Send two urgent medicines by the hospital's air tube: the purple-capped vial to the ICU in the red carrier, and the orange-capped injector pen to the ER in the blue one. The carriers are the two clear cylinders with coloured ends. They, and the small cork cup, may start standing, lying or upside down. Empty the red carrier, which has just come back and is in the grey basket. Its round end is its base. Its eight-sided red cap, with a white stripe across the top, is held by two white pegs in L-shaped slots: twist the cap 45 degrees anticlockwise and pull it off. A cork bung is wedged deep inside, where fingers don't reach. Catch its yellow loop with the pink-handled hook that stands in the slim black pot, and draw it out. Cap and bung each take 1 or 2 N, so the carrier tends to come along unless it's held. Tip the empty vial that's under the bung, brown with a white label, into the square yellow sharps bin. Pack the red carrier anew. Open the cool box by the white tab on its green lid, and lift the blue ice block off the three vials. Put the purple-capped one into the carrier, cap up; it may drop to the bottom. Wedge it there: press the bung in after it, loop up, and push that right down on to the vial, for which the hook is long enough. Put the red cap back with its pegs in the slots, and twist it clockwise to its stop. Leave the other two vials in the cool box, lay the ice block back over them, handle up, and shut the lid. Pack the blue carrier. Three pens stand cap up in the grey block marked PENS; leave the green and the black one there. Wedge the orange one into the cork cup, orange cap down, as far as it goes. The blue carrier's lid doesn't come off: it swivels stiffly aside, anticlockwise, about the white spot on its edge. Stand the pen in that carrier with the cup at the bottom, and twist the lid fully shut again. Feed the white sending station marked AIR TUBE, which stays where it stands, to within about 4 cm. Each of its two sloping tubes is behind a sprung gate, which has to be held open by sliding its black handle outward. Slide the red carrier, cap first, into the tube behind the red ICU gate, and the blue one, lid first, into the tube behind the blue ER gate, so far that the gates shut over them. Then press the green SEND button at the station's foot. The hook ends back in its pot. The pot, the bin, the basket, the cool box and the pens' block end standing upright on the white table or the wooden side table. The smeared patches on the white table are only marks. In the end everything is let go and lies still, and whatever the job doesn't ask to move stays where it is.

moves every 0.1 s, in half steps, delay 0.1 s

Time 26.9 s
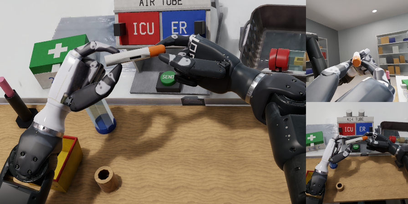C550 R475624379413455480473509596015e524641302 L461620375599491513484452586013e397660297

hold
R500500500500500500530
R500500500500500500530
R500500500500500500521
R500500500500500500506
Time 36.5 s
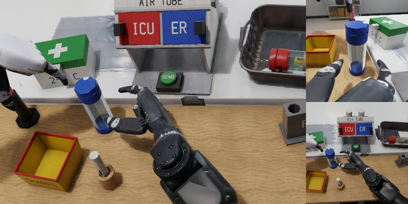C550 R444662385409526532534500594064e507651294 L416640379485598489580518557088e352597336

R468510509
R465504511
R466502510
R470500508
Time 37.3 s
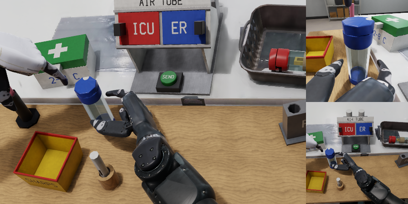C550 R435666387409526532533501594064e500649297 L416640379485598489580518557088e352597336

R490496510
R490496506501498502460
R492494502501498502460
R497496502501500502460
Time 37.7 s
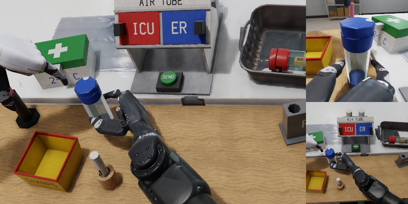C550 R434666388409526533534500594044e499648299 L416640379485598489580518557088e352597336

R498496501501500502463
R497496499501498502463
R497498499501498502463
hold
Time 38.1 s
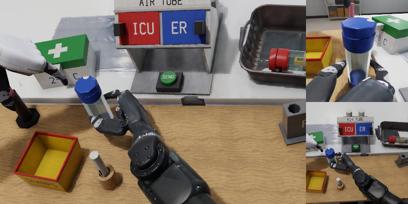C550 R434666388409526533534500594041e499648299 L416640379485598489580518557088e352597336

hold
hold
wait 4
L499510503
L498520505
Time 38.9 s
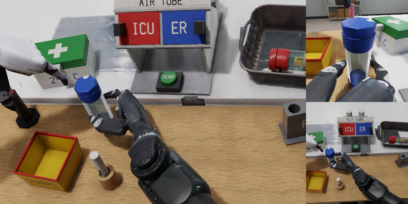C550 R434666388409525532533500594041e499648299 L416640379485598489580518557088e352597336

L504526507
L510530506499500503500e508496507
L524520494e512490509
L529506486
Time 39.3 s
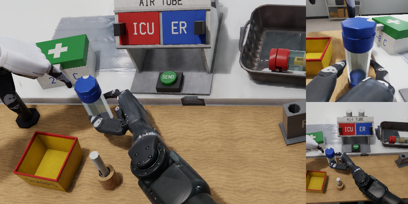C550 R434666388409525532533500594041e499648299 L416644380485598489580519558088e353598337

L539496488
L543500487
L545500495
L545500502
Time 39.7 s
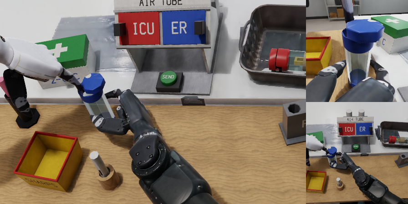C550 R435666389409525533534500594041e499648299 L422644378485598488579519558088e356597339

L539500513e532490521
L535500522e532486521
L526498531
L522496536
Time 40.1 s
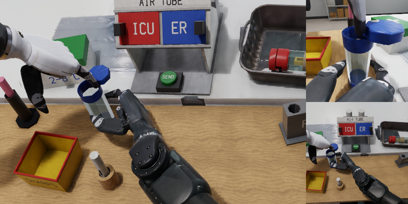C550 R435666389409525533534500594041e499648299 L429645380484598488580520557088e362597342

L513498541
L506498543
L496498539
L491498533
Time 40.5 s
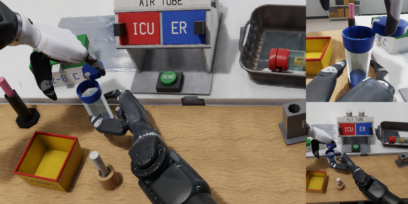C550 R434666388409525532533500594041e499648299 L432645387485598488580519556088e367596345

L488500527
L487502521
L495492512e502478503
L502480503e503472505
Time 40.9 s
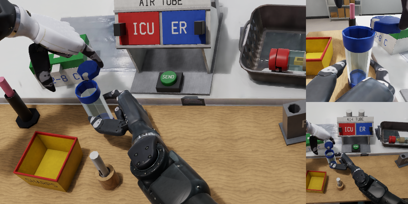C550 R434666388409525532533500594041e499648299 L430644391485598488581519556088e369594346

L507466501
L511462499
L508476498
L503490498
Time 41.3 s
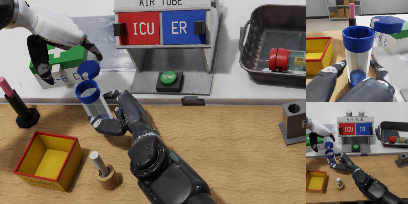C550 R434666388409525532533500594041e499648299 L432639391485598489580519557088e369591347

hold
hold
hold
hold
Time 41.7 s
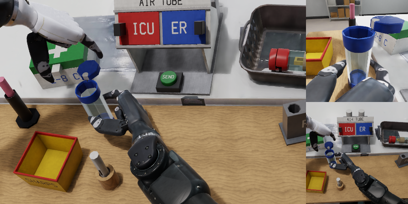C550 R434666388409525532533500594041e499648299 L432639391485598489580519557088e370590347

hold
hold
hold
L506498483506508499460
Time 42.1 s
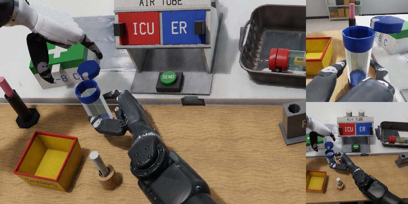C550 R434666388409525532533500594041e499648299 L432639391484598489580519557088e369590347

L512496468513516499460
L521502431529532498468
L527508400540546498490
L528528374547556499495
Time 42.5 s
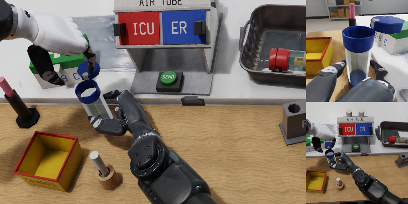C550 R434666388409525532533500594041e499648299 L435637383484599506588511546041e365591345

L524544370550556500500
L519566370539552501500
L517576378531548501500
L510564412516534500500
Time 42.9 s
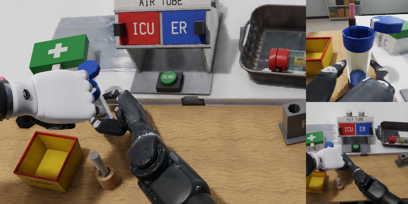C550 R434666388409525532533500594041e499648299 L440644361493589545599501514038e357599339

L509550433504522500500
L505524472503510501500
L504510486
L503502496e500512496
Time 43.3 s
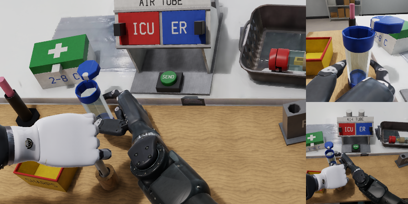C550 R434666388409525532533500594041e499648299 L441652352498587550600501502038e356606336

L503502498e500510496
L503502498
hold
hold
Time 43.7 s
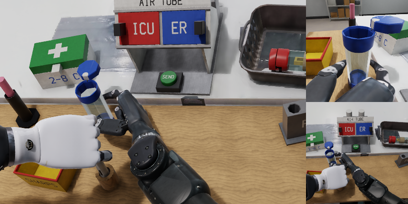C550 R434666388409525532533500594041e499648299 L441652351499587550600501501038e356607336

hold
L501510506
L500518512
L499522510
L500514504
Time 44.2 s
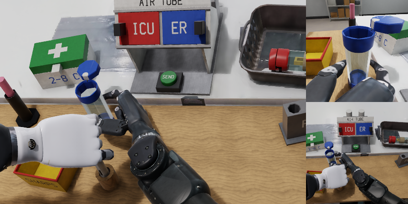C550 R434666388409525532533500594041e499648299 L441654353499586550600500501038e356608336

L499512503
L500512504
L499516507
L501516506
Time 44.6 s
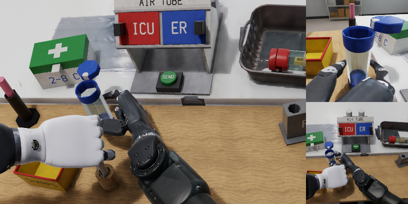C550 R434666388409525532533500594041e499648299 L441656354499586550600500501038e356609335

L500516504
L499510503499500498463
L500506500499500498463
L500502500500500500491
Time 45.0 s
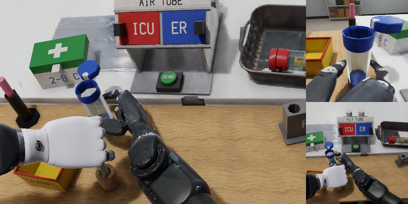C550 R434666388409525532533500594041e499648299 L442658355499587550600500501013e356610335

L499502498500500500491
L499502498500500500491
hold
hold
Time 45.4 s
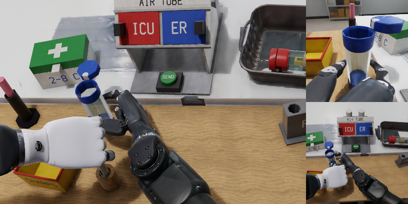C550 R434666388409525532533500594041e499648299 L442658355500586550600500501013e356610335

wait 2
L500488500
L500476500
L496440514500498500491
L494410531500496500491
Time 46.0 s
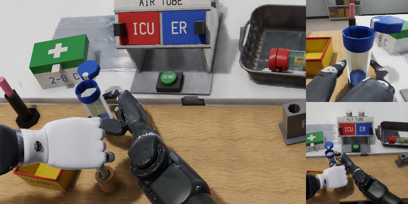C550 R434666388409525532533500594041e499648299 L441657353499588548600500501013e356608335

L489384563506490499491
L487376580507486501491
L484380598507482501491
L485386609509482500491
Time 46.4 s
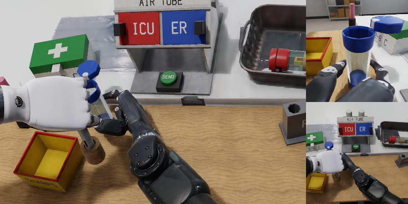C550 R434666388409525532533500594041e499648299 L439637365495589546600502509013e356594339

L485404616511482499491
L488418614510482497491
L496442587505486497491
L500460562505490497491
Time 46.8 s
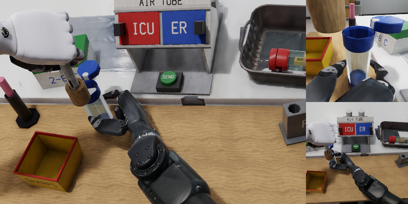C550 R434666388409525532533500594041e499648299 L435624383489587548598502520013e357585341

L508478527
L508486510e504482503
L505490502e501482502
L504490503
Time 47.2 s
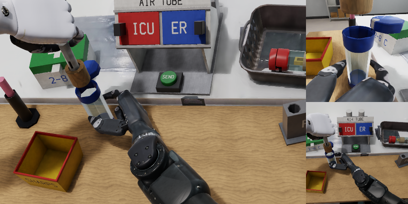C550 R434666388409525532533500594041e499648299 L436622388488586549598501522013e359582342

L501490502
L501490502
L501492502
L501496502
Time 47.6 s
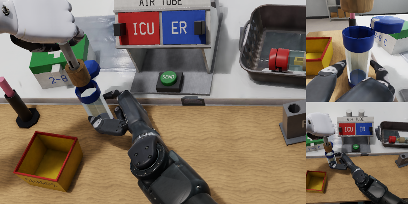C550 R434666388409525532533500594041e499648299 L436621388488586549598501522013e359581343

hold
hold
hold
L497504499499500498491
L496510500
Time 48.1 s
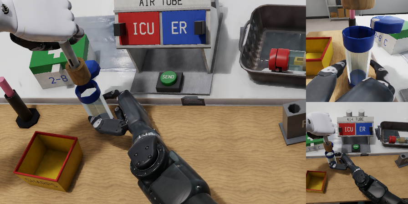C550 R434666388409525532533500594041e499648299 L436620389489586550598500522013e359581342

L494512501
L496516500e497488499
L496516500e499486498
L496516500499500503491
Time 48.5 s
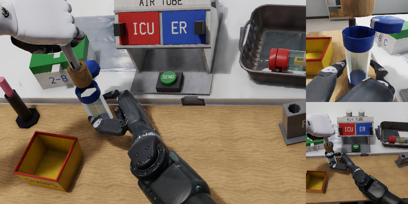C550 R434666388409525532533500594041e499648299 L436623389490587549597499522012e359581342

L498512501
L500512500
L500516500
L500520500e500496500
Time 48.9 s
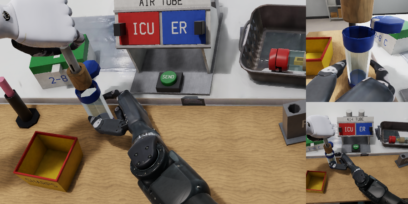C550 R434666388409525532533500594041e499648299 L435624389490587549597499522012e359580342

L499522498e500494500
L499520498
L503514501
L503514501
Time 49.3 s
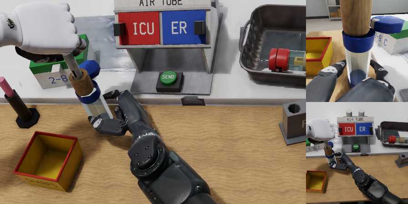C550 R434666388409525532533500594041e499648299 L435628389489587548597499523012e359580342

L502518499
L501520497
L501522497
L501522497
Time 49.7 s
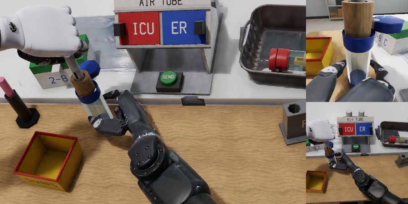C550 R434666388409525532533500594041e499648299 L435630389490587549597499523012e359581342

L501524497e504500503
L501524497e504498503
L501522497
L502518499
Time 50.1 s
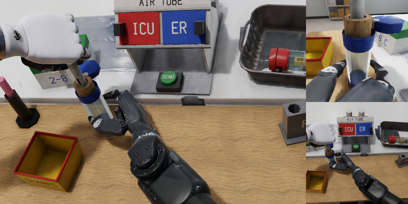C550 R434666388409525532533500594041e499648299 L435633389490587548597499523012e359582342

L502518499
L502520499
L503522498
L502522499
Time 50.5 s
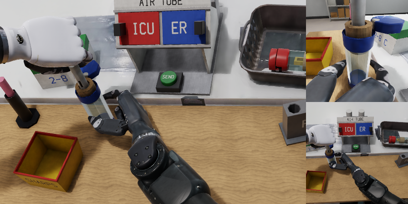C550 R434666388409525532533500594041e499648299 L435636389490587549597499523012e359583342

L502522499
L501520497
L503520496
L503520498
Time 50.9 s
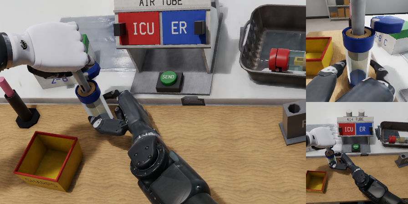C550 R434666388409525532533500594041e499648299 L435639389490587549597499523012e359585342

L503522498
L502522499
L501522497
L501522497
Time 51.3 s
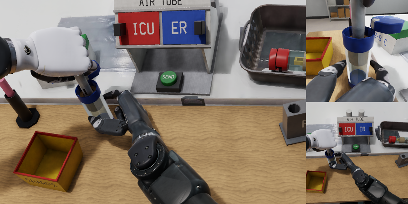C550 R434666388409525532533500594041e499648299 L435642389490587549597499523012e360587343

L503520496
L503520498
L503520498
L502522499
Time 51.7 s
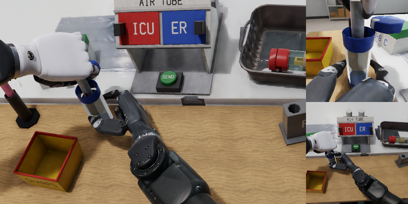C550 R434666388409525532533500594041e499648299 L435644389490587549597499523012e360588343

L503518496
L501512497
L503506498
L503504498
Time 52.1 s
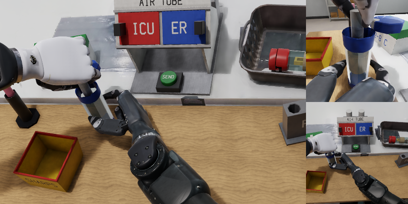C550 R434666388409525532533500594041e499648299 L435646389489587548597499523012e360590343

L502504499
L502504499
L502504499
L502502499
L500502500
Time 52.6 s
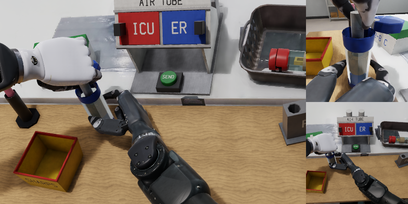C550 R434666388409525532533500594041e499648299 L435647389489587549597499523012e360590343

hold
L499502498500500500518
L500500500500500500518
L500500500499500498513
L502500499499500498505
hold
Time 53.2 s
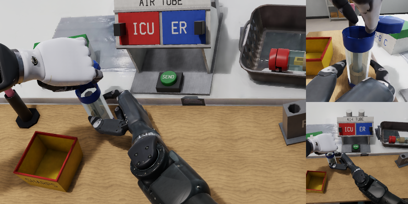C550 R434666388409525532533500594041e499648299 L436647389490587549597499522022e360590343

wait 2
L497492499
L497482499
L488466502491492500540
L476452506485484502540
L451444518474468503540
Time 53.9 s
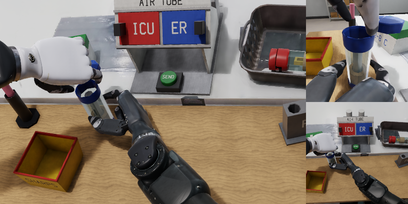C550 R434666388409525532533500594041e499648299 L434645388488590543597501525049e360588342

L429448521464454506533
L421462523464450509522
L428476519464452509509
L450492512472466507500
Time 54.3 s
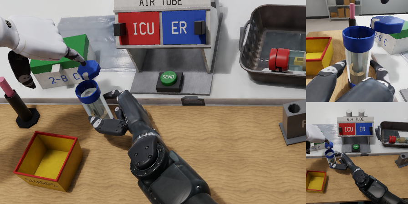C550 R434666388409525532533500594041e499648299 L422639390476596512585515551087e359581342

L469500510481480506500
L488502502490492503500
hold
hold
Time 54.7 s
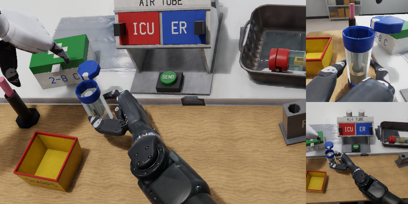C550 R434666388409525532533500594041e499648299 L416638391472596498577524560088e360579343

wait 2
L502508499
L502518499
L506530499
L509536500
L520526503
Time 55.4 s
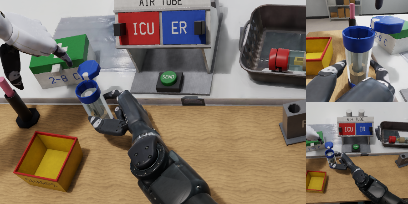C550 R434666388409525532533500594041e499648299 L416641391472596498577524559088e361580343

L527514508
L535504513
L540502510
L544500501
